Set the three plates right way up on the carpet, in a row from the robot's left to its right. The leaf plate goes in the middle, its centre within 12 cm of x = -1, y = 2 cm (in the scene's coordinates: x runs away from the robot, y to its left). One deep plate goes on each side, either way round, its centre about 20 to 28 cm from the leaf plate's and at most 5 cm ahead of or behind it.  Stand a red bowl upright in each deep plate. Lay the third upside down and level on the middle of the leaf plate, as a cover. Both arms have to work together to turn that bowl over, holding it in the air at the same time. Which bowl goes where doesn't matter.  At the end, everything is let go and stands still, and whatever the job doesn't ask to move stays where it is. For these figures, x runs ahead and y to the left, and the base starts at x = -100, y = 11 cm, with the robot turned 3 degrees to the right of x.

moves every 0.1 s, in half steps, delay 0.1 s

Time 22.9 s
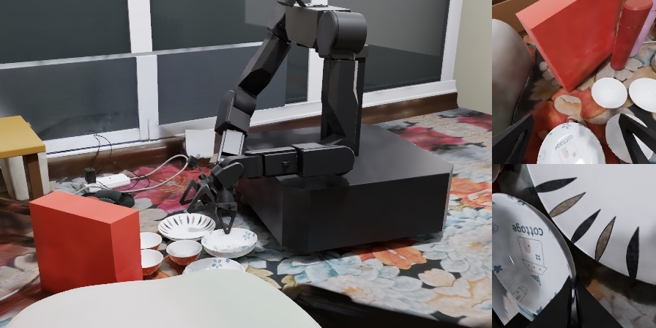C520 R484722677506586450490550586004e484627757 L456668613424554464469518593099e569643644

R505434491
R504412480492498499497
R496398467489496501497
R494420460487496502497e487490521
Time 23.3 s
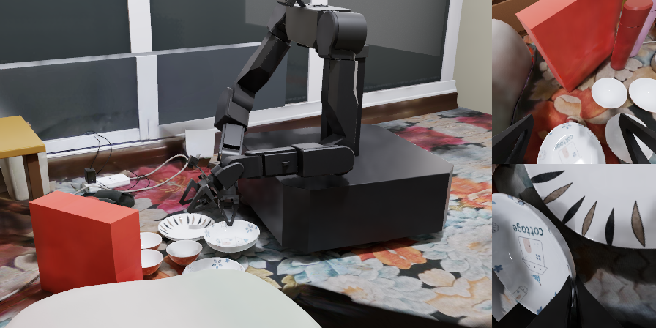C520 R485715682506589455491545589004e482626763 L456668613424554464469518593099e569643644

R497450463487496502497e497500510
R505478478492498499497
R512488487494498498497
R511486487494498498497
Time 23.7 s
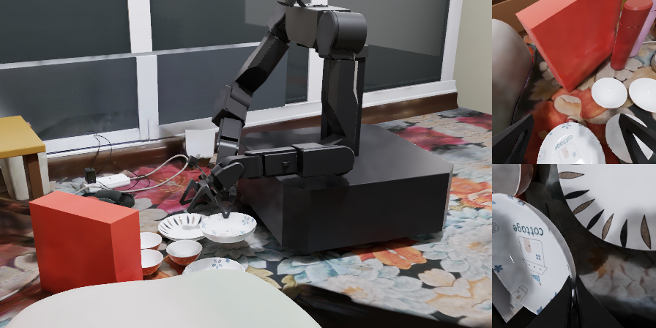C520 R483708678505587452490549587004e480624765 L456668613424554464469518593099e569643644

R509486486494498498497
R504488487
R502494492
R501496496
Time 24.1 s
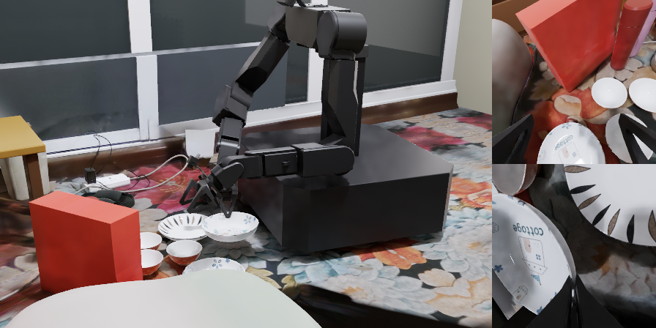C520 R484707677506587450489550586004e480624765 L456668613424554464469518593099e569643644

R501498496
hold
hold
hold
R486502525 L503508505495508496460
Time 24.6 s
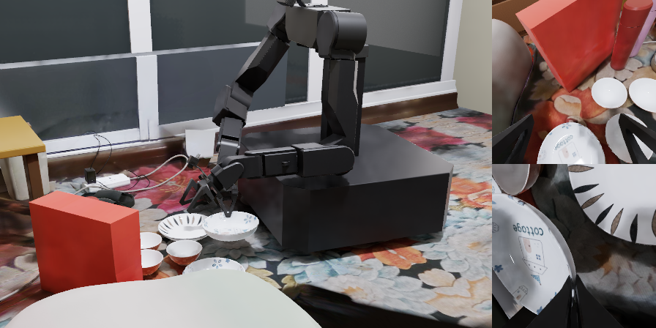C520 R484706677506586450489551586004e480624766 L456668613424554464469518593099e569643644

R473502546500504500497 L505516510492516493460
R461504569502508501497 L510520509488520490460
R452508579504510501497 L513526511487520488469
R459504571502508501497 L515532513486520485485
